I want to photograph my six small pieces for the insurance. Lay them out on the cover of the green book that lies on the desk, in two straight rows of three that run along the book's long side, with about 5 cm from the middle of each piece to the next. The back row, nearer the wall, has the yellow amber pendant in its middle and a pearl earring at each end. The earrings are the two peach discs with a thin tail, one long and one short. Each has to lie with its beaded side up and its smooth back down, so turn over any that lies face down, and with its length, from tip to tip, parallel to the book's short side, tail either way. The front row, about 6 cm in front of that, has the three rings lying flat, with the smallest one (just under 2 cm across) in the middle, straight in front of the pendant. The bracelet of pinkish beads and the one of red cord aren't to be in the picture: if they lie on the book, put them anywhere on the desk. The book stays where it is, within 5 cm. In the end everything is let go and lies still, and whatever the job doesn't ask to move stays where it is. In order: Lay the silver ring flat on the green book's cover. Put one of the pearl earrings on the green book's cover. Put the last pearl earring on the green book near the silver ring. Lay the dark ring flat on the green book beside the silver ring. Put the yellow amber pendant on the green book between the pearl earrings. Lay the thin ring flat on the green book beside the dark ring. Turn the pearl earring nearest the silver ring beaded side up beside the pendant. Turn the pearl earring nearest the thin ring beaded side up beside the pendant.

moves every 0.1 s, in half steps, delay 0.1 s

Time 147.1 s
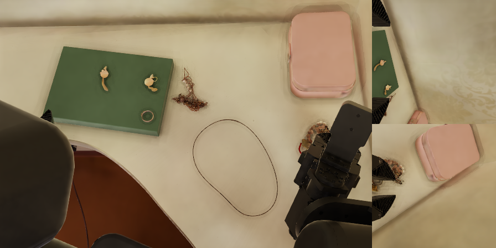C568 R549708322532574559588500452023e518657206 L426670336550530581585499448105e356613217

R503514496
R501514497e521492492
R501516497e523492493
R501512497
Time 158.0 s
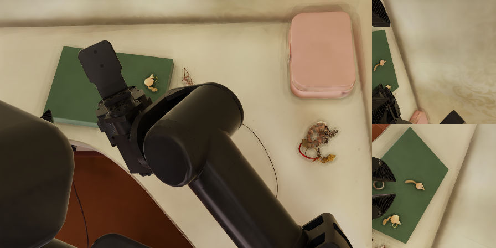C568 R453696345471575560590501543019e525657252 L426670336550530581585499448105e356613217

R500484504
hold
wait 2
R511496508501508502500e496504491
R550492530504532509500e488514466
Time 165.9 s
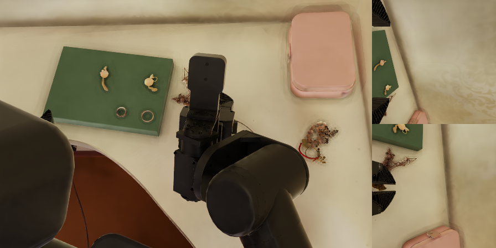C568 R496698343509572569599501487010e529659229 L426670336550530581585499448105e356613217

R441504524499476498500
R441502526499476498500
R433502527500474500500
R441502526500478500500
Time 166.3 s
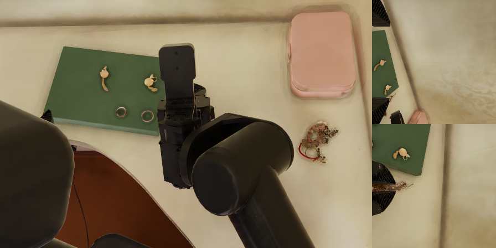C568 R483699348496572569600501505010e529658237 L426670336550530581585499448105e356613217

R441504526500476500500
R438506527502474499500
R443506525501476497500
R441508524499476498500
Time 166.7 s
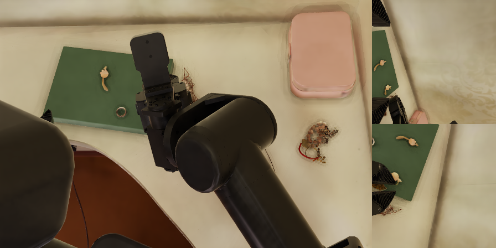C568 R470700353484572568597501523010e529657247 L426670336550530581585499448105e356613217

R438510527500474500500
R445510524502478499500e505480553
R457516521501482497500e504480545
R457526516499482498500
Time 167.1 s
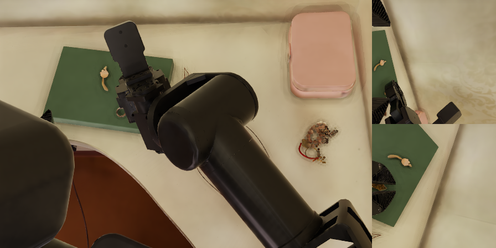C568 R457702358472572564592501540010e529653257 L426670336550530581585499448105e356613217

R475524512500490500500
R493520503
R500512500499500498513
R499506498499500498513
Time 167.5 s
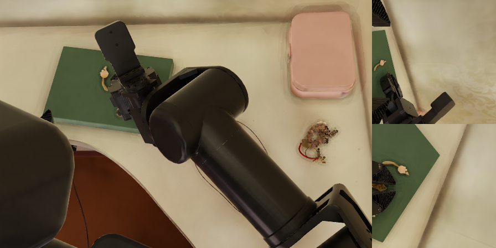C568 R454706360469572562590501544011e528652261 L426670336550530581585499448105e356613217

R497502499500500500510
hold
hold
hold
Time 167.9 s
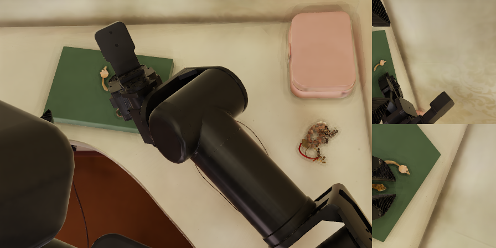C568 R454706360469572562590500544021e528652261 L426670336550530581585499448105e356613217

hold
R500492500
R500482500
R498462501e512488512
R499450503e513486518
R503442505
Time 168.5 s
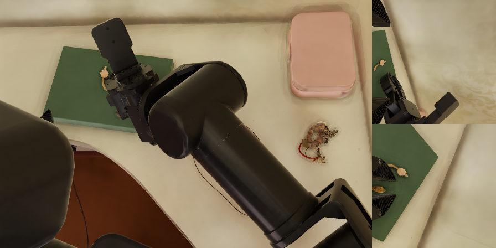C568 R454702359469572562590501544021e529651262 L426670336550530581585499448105e356613217

R502438504
R500458504
R501482506
hold
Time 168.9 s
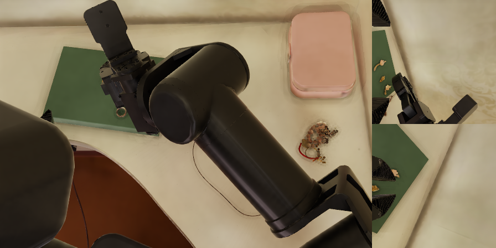C568 R454693359469572562590501544021e529650264 L426670336550530581585499448105e356613217

hold
R503496501501502502500e500502496
R511490504503508505500e495512480
R527486505503516512500e488524461
R546488504501524517500e482534440
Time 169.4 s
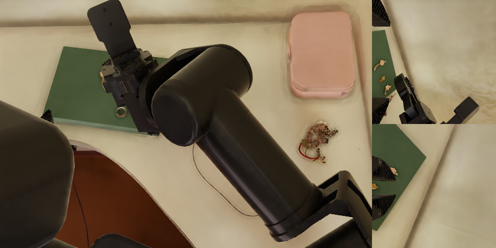C568 R456691360470570564591502541021e529652261 L426670336550530581585499448105e356613217

R572492501501532517500e476538423
R603502493501538517500e471538407
R633518477498544514500e467534394
R663536456495550507500e465526386
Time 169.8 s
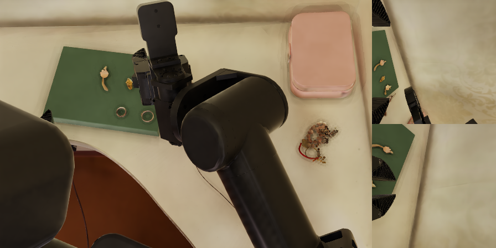C568 R473690361478566572598512518021e524658246 L426670336550530581585499448105e356613217

R680548432492552502500e466518381
R689556408490550498500e465508379
R684558388488548493500e466498388
R666552379486542489500e470490399
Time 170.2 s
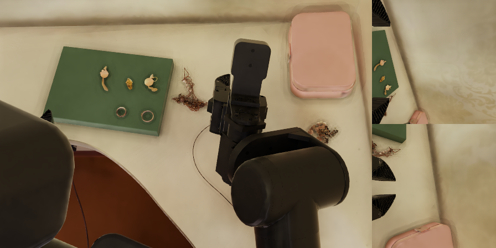C568 R510699347505569572598511482021e517661224 L426670336550530581585499448105e356613217

R638540385486534489500e476486416
R605526404489526490500e481486438
R564514439494516492500e488490461
R523506474496506497500e494496483
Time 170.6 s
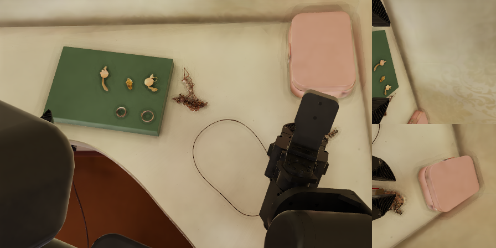C568 R536706326525574562592501461021e513659209 L426670336550530581585499448105e356613217

R504502494
hold
hold
hold
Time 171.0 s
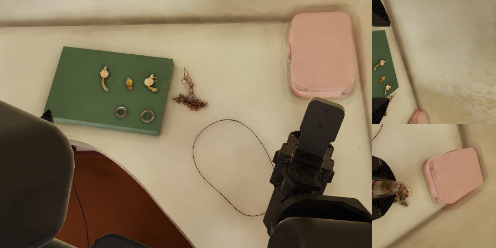C568 R538707324527574561591500460021e513659207 L426670336550530581585499448105e356613217

hold
R501504502500500500486
R499510503500500500486
R498510501500500500490
R497512499e524494491
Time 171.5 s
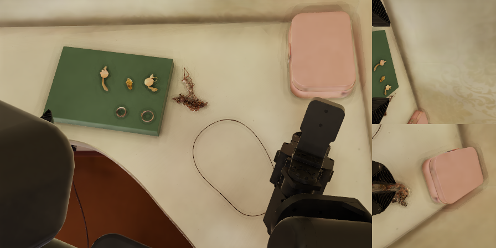C568 R538707325527574561591501459008e513659207 L426670336550530581585499448105e356613217

R499514498e531492490
R501514497
R498512501
R498512501
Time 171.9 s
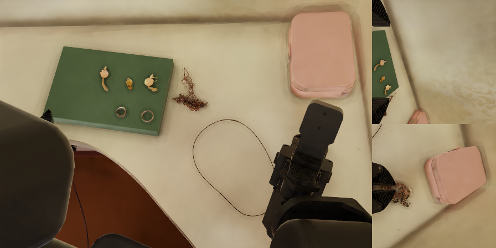C568 R538710325527574561591500459006e517658206 L426670336550530581585499448105e356613217

R499514498e517494494
R499512498e521494492
R499512498
R500508500
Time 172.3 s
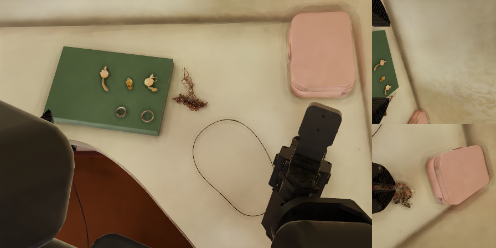C568 R538712325527574561591500459006e519657205 L426670336550530581585499448105e356613217

R500508500
R500506500
hold
Re512496497
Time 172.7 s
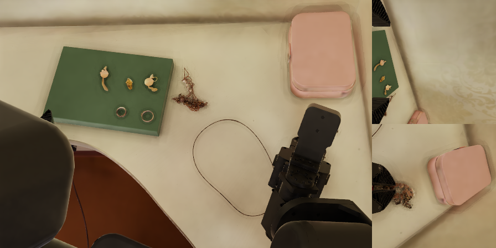C568 R537713325527574561591501459006e519657205 L426670336550530581585499448105e356613217

Re512496497
hold
hold
hold
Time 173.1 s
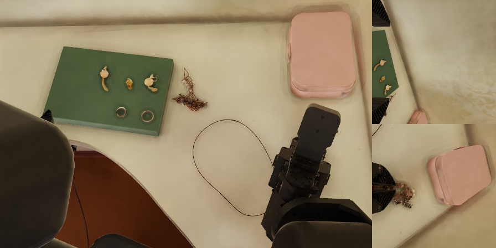C568 R538713325527574561591500460006e520657205 L426670336550530581585499448105e356613217

R499502498
R498502496
R498502496500500500495
R498502496500500500495
hold
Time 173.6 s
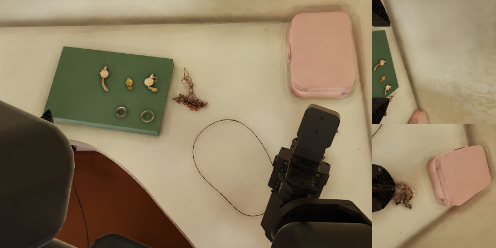C568 R537713325527574561591500459001e520656205 L426670336550530581585499448105e356613217

hold
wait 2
R498496496500500500506
R497492495
R498480496
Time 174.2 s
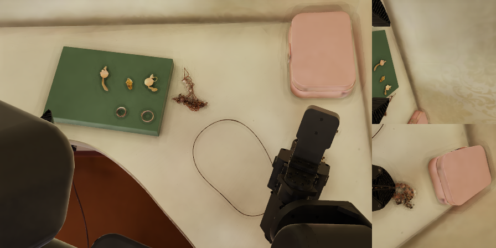C568 R537713324527574561591500460000e521656204 L426670336550530581585499448105e356613217

R502470499
R503478501e510498502
R504490503e512498501
R502496504
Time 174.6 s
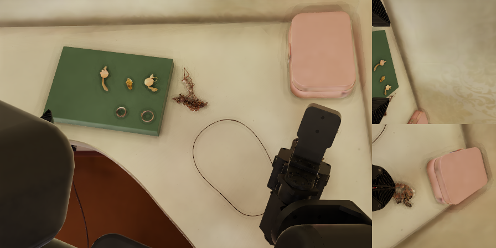C568 R537709323527574561591500459000e521656204 L426670336550530581585499448105e356613217

R500496504
R500498504
R502498504
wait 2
R500482500 L500500500500500500489
R500466500 L500500500500500500489
R476460509502492499500 L500500500500500500479e461494530
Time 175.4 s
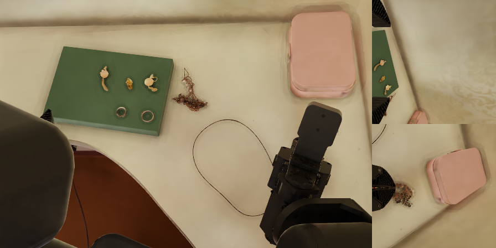C568 R537707323527575561591500460000e522656204 L426670336550530581585499448101e356613218

R450464515502482499500 L500500500500500500484e451492537
R457478512500486500500 L505502496500502500490
R455486513500486500500 L499502498500500500485
R438490514500480500500 L498500501500500500488e470494525
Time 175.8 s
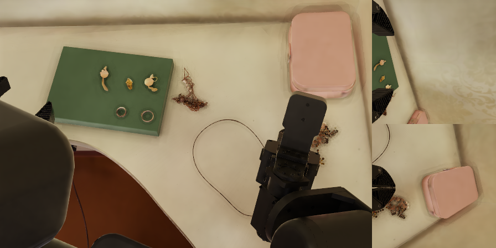C568 R529702325521574563595500468000e522657207 L426670336550530581585499448082e351612221

R424488516500476500500 L498500501500500500491e465494530
R425490516500478500500 L502500499500500500485
R428492517502478499500 L500500500500500500488
R428494517502476499500e517502525 L500500500500500500491
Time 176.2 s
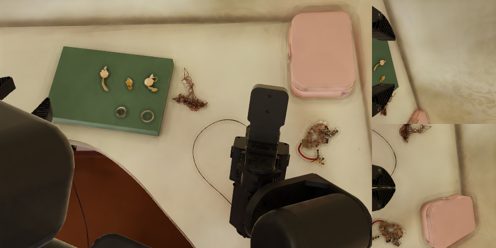C568 R515700328511574566598501483000e523658210 L426670336550530581585499448067e349611223

R456496510500486500500
R458498509500486500500 L498500501500500500488e485496514
R442498512499480498500 L500500500500500500488e485496514
R427498515499478498500 L502500499500500500491
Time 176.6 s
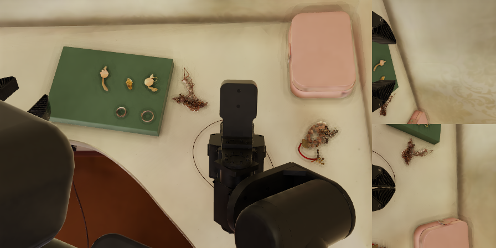C568 R504699331503574567600501495000e525658215 L426670336550530581585499448056e347611225

R426496517500478500500 L500500500500500500485
R425498516500476500500e514502542 L498500501500500500488
R429498518500478500500e515500546 L498500501500500500491
R460500510500486500500
